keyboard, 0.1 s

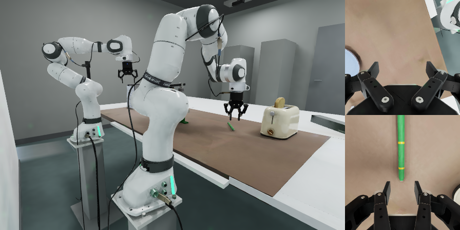R 377 251 1039, 0 100 0, 99 0 -11, 46. L -347 56 1417, 2 100 2, -97 2 -24, 87. Camera 327, 0 22 98, 100 0 0

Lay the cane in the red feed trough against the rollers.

-
